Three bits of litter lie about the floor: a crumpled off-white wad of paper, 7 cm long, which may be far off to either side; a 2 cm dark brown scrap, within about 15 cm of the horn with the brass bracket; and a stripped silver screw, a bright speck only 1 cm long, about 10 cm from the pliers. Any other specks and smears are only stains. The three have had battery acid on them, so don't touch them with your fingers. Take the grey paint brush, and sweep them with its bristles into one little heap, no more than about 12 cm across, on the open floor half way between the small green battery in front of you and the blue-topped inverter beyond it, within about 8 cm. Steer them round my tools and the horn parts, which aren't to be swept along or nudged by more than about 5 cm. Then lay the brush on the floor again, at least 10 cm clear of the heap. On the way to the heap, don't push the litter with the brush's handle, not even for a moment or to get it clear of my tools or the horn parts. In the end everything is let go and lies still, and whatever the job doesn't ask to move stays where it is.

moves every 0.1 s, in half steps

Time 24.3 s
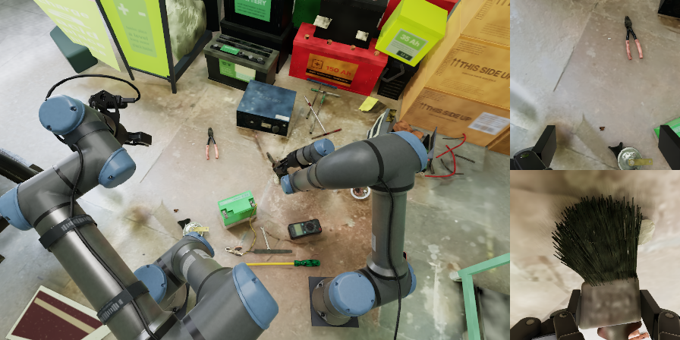C558 R531777424449583523445488417053 L411668373501589545600499501088

R470498520
R472498520
R472498518
R472500518
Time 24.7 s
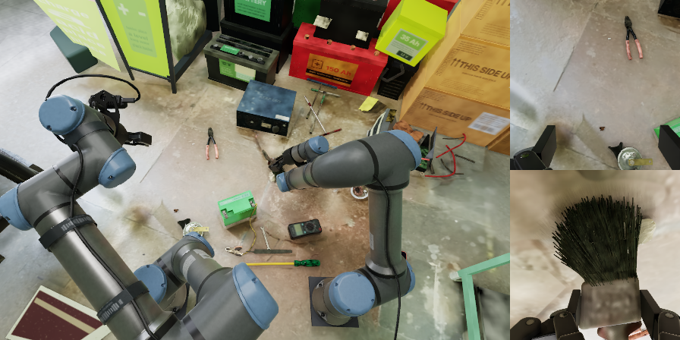C558 R526777426449583523445488417053 L411668373501589545600499501088

R472500518
R470498520
R470498520
R470498520
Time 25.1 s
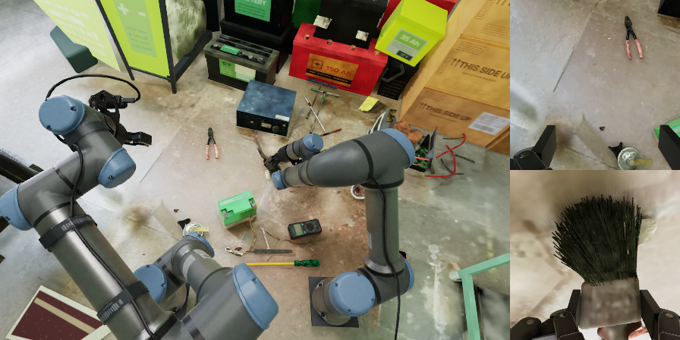C558 R520777430449583523445488417053 L411668373501589545600499501088

R472500518
R472498518
R472500518
R472498518
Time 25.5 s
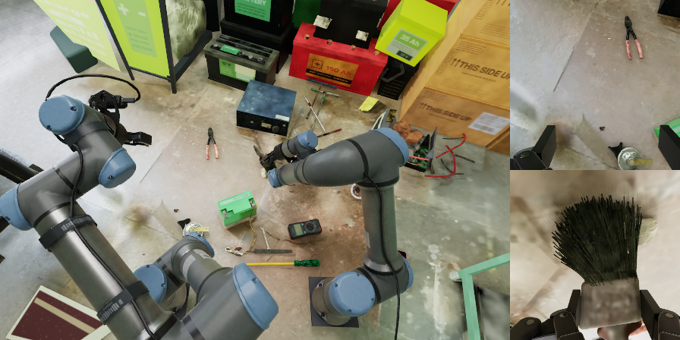C558 R516777432449583523445488417053 L411668373501589545600499501088

R472500518
R470498520
R472500520
R472498518
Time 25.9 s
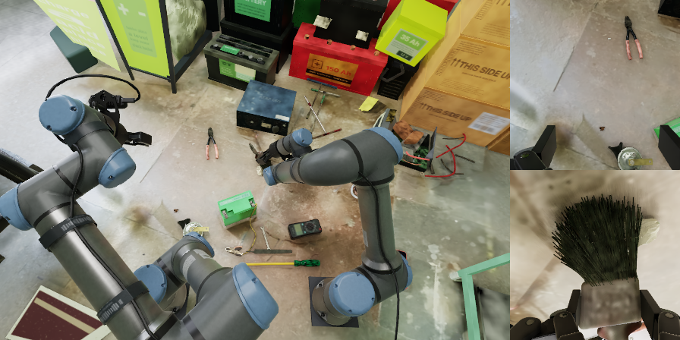C558 R511777436449583523445488417053 L411668373501589545600499501088

R472498518
R470498518
R470500520
R470500520
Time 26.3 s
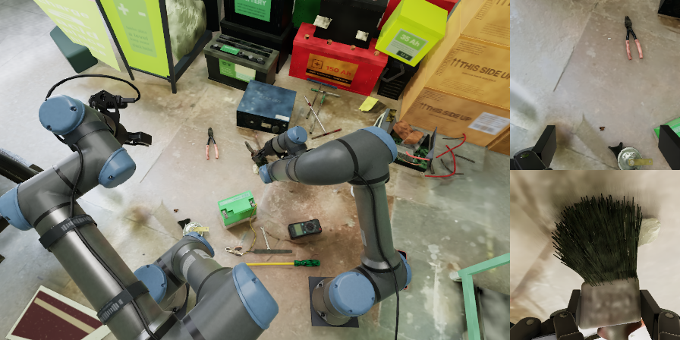C558 R506777438449583523445488417053 L411668373501589545600499501088

R472498518
R487488509
R500476502
R506466499
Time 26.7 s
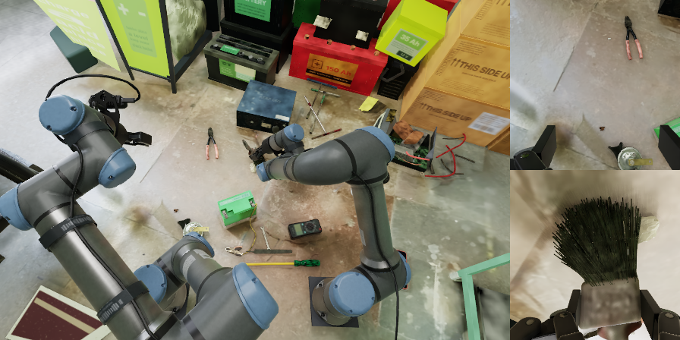C558 R503776440449583522445488417053 L411668373501589545600499501088

R506462500
R504462500
R504462500
R504460498
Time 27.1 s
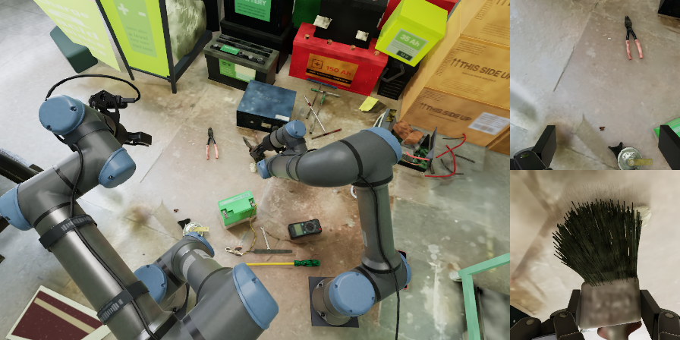C558 R504769440449583522445488417053 L411668373501589545600499501088

R504460498
R504460500
R504466500
R502478500
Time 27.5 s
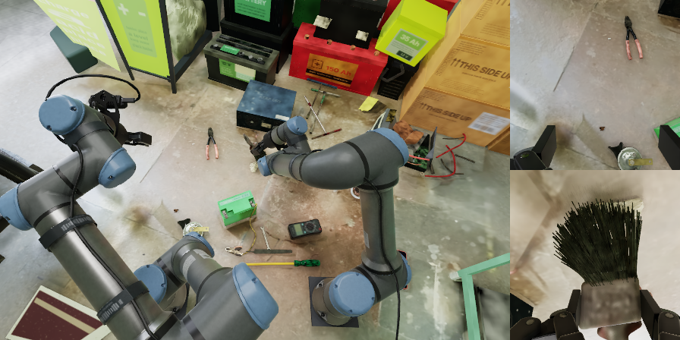C558 R504764440449583522445488417053 L411668373501589545600499501088

R502488502
R500494502
R500494502
R500494502
R500494502
R500494502
R500496502
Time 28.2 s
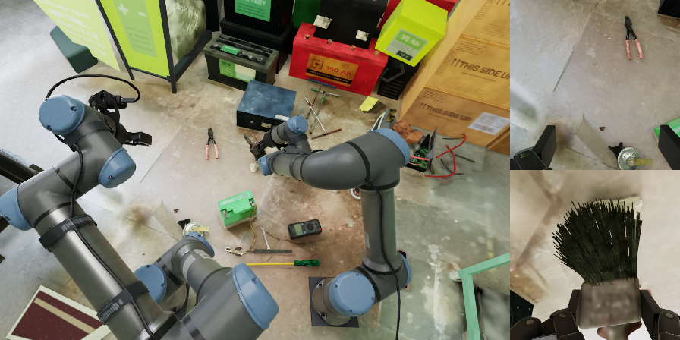C558 R504763440449583522445488417053 L411668373501589545600499501088

hold
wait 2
R510488499502502500490
R537456495508504503490
R574410484516504503490
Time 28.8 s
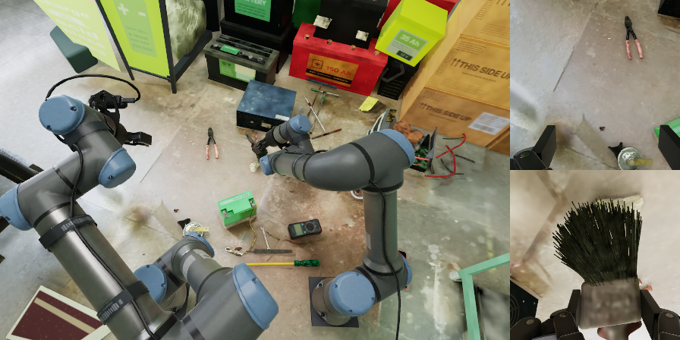C558 R508758439449582526444490418053 L411668373501589545600499501088

R611370469524504506490
R637344451530504506490
R654336431536506505490
R662336409538508503490
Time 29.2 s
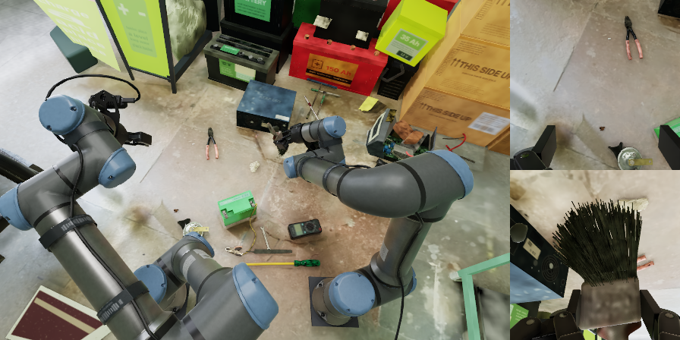C558 R533730430447573542441504419053 L411668373501589545600499501088

R660348391540508501490
R648372380538508499490
R627398378534508497490
R604424388530508497490
